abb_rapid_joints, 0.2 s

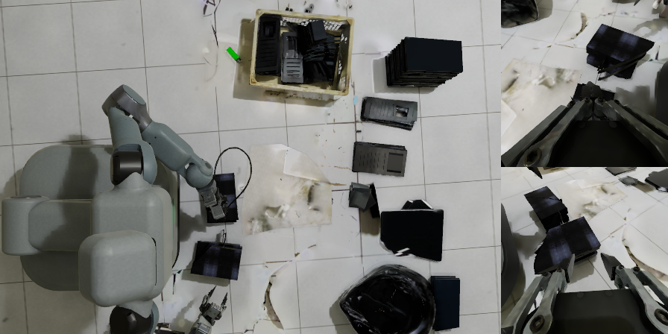R joints -117 27 35 101 20 9 -30, 220 -304 173, 37 57 -74, 86 -51 4, 52. L joints 84 -54 2 -115 8 27 28, 240 -2 180, 29 -62 -73, -93 -37 -5, 0. Camera 299 240 2021, 3 -2 -100, 100 -1 3
T_ROB_R: MoveAbsJ [-117.4,26.6,34.8,101.5,19.5,9.2,-30.0], vmax, fine, tool0;
T_ROB_R: g_MoveTo 52.1;
T_ROB_L: MoveAbsJ [83.7,-53.5,2.4,-115.5,8.0,27.5,28.4], vmax, fine, tool0;
T_ROB_L: g_MoveTo 0.0;

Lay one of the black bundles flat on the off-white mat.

T_ROB_R: MoveAbsJ [-115.2,25.0,32.6,100.7,18.0,9.4,-31.8], vmax, fine, tool0;
T_ROB_R: g_MoveTo 50.5;
T_ROB_L: MoveAbsJ [78.4,-54.4,6.9,-113.7,10.7,29.2,32.4], vmax, fine, tool0;
